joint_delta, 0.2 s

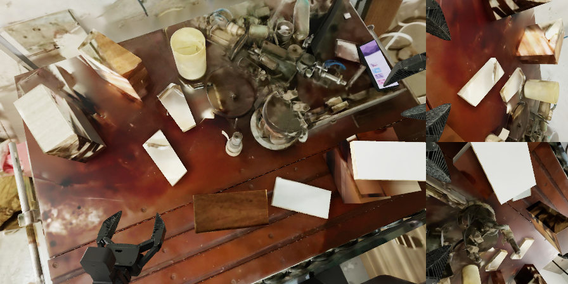R joints -13 -56 -7 -123 -8 -4 91, 381 -215 242, 14 62 -77, 73 46 51, 95. L joints 18 20 45 -131 -3 55 -71, 374 426 97, 73 -35 -58, -40 -92 5, 95. Camera 311 242 765, 23 -9 -97, -36 -93 0

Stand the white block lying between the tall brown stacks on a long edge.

R303486703510491414529500
